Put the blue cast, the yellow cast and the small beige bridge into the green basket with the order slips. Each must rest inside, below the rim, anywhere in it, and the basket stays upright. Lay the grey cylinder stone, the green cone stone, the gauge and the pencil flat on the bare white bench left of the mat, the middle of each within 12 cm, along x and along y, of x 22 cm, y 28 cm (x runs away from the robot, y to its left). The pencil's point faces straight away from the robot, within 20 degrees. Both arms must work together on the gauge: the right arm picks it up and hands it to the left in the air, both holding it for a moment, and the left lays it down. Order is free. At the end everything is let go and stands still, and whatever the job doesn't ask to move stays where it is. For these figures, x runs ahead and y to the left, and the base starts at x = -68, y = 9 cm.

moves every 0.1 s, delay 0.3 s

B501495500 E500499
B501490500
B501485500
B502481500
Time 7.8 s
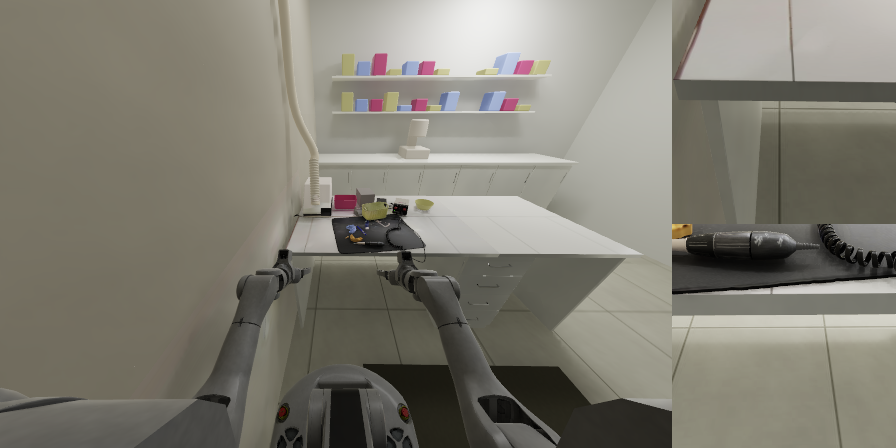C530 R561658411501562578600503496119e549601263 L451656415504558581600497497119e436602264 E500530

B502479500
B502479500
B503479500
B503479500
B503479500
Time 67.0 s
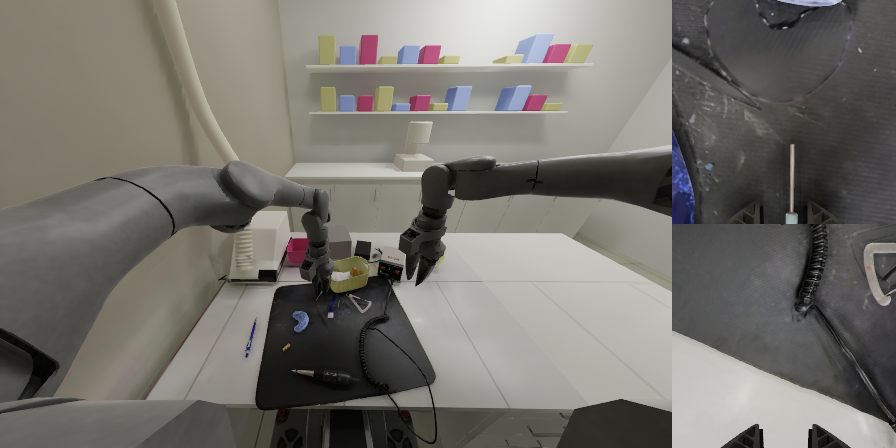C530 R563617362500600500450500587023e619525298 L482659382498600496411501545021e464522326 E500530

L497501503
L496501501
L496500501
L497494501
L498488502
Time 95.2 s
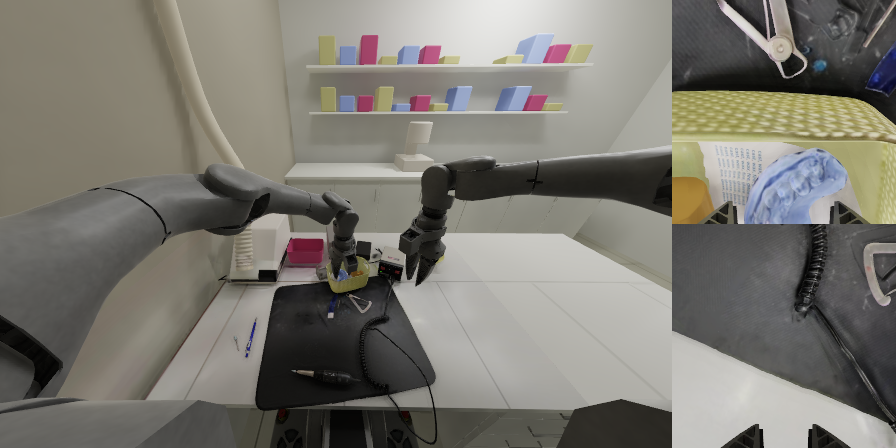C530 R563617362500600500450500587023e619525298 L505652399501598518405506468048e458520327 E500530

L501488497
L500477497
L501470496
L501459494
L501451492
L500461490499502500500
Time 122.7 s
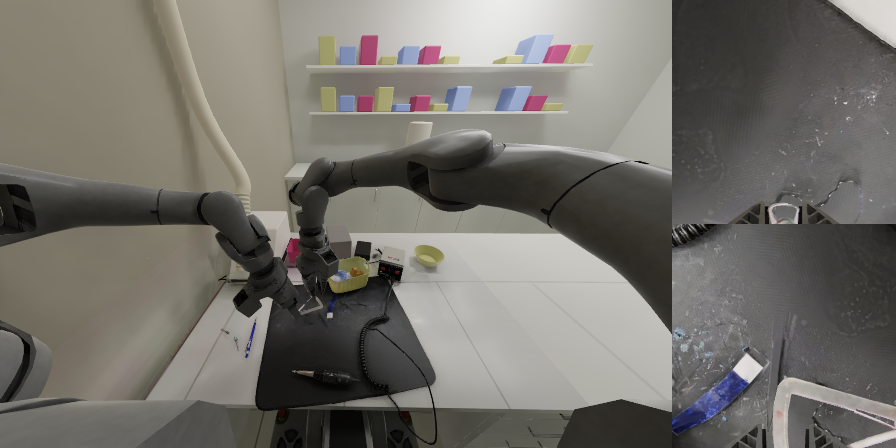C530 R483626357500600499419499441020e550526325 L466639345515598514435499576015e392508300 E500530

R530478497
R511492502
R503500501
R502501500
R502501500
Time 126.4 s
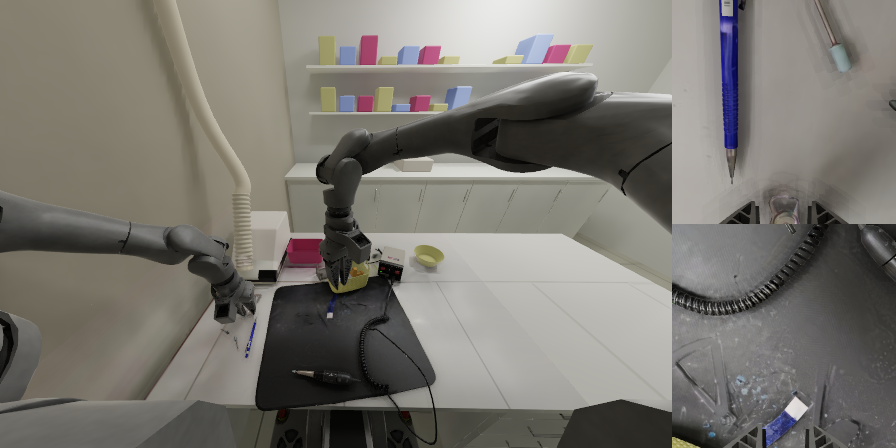C530 R501611353500600499419500441020e570512325 L416660361496598519401499483026e389509296 E500530

hold
L500494499
L501488497
L502478496
L501473493
L502461492
L503453490e488484468
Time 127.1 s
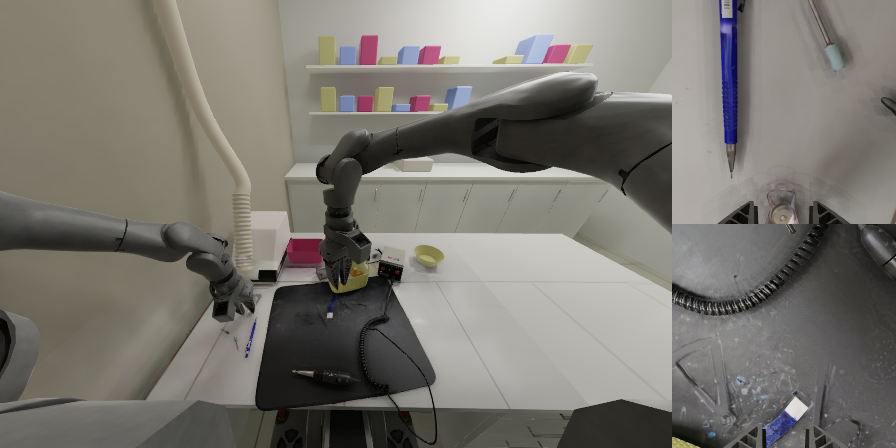C530 R501611353500600499419500441020e570512325 L416655360496598519401499483026e388507293 E500530

L504467497e493488480
L503483507
L501496503
hold
hold
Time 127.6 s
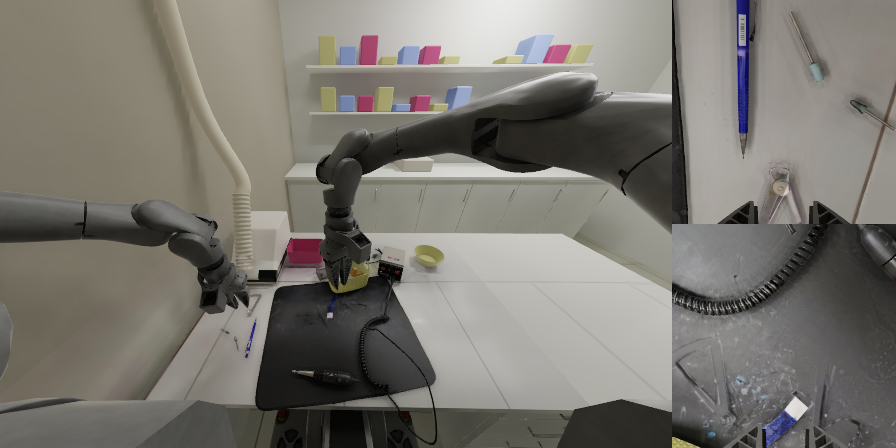C530 R501611353500600499419500441020e570512325 L417642356496598519401499483026e384502284 E500530

hold
hold
hold
hold
hold
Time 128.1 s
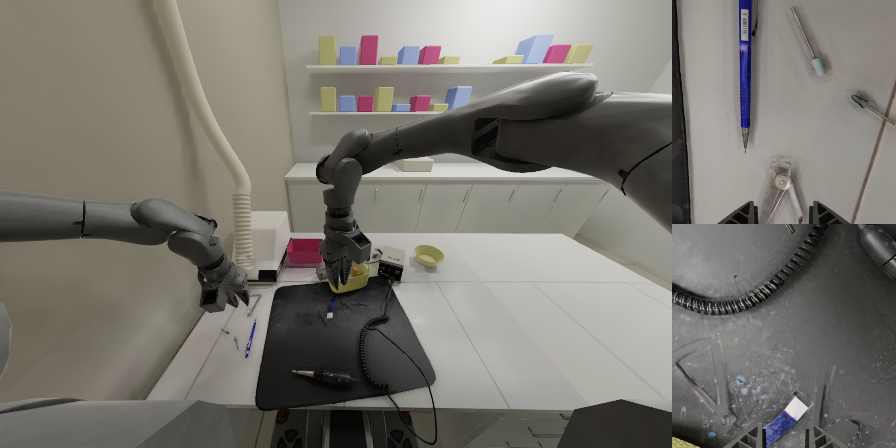C530 R501611353500600499419500441020e570512325 L417641357496598519401499483026e384502284 E500530

hold
hold
hold
hold
hold
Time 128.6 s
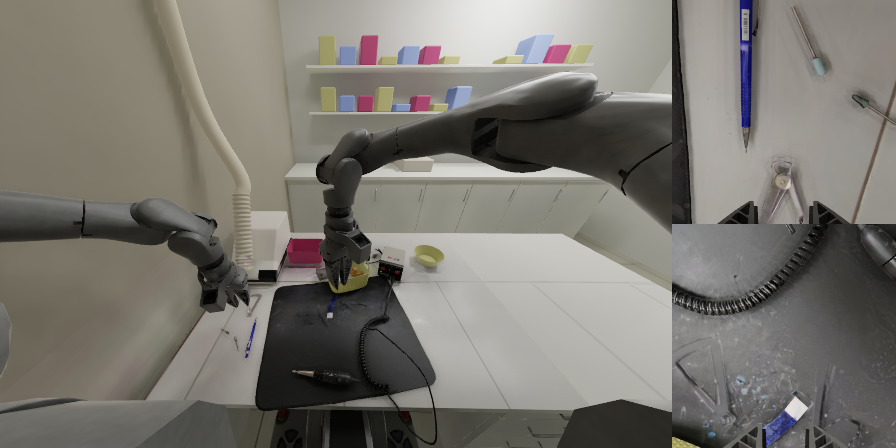C530 R501611353500600499419500441020e570512325 L417641357496598519401499483026e384502284 E500530

hold
hold
hold
hold
hold
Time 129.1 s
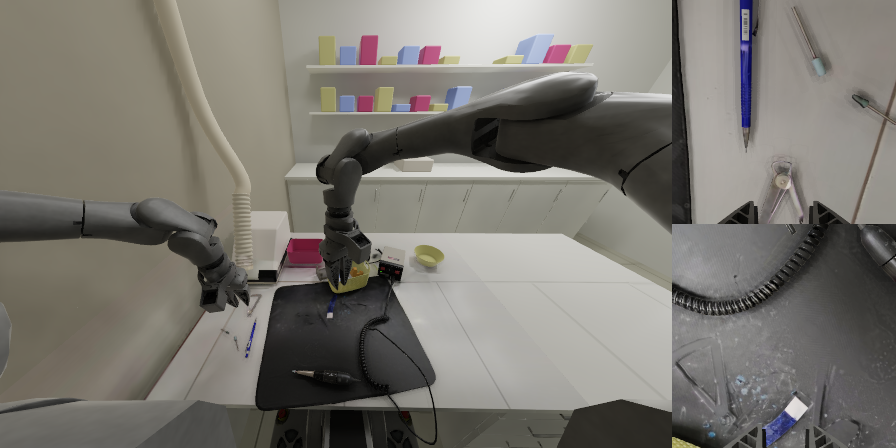C530 R501611353500600499419500441020e570512325 L417641357496598519401499483026e384502284 E500530

done
